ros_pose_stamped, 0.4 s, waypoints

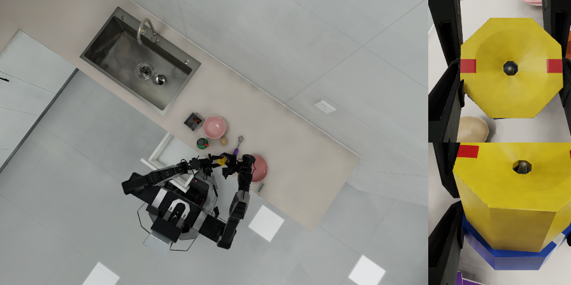R 445 -90 72, 6 81 -59, 65 42 64, 58. L 420 -82 92, 59 -79 -16, -65 -35 -68, 52. Camera 422 -28 1478, 5 3 -100, 49 -87 0
right_pose: {position: {x: 0.4452, y: -0.0901, z: 0.0724}, orientation: {x: -0.321, y: -0.832, z: -0.434, w: 0.130}}
right_gripper: {position: 0.0580}
left_pose: {position: {x: 0.4205, y: -0.0816, z: 0.0923}, orientation: {x: 0.506, y: -0.569, z: 0.645, w: 0.058}}
left_gripper: {position: 0.0520}

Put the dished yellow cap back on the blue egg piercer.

right_pose: {position: {x: 0.4427, y: -0.0877, z: 0.0741}, orientation: {x: -0.317, y: -0.832, z: -0.435, w: 0.136}}
right_gripper: {position: 0.0174}
left_pose: {position: {x: 0.4235, y: -0.0789, z: 0.0903}, orientation: {x: 0.446, y: -0.679, z: 0.582, w: 0.049}}
left_gripper: {position: 0.0105}
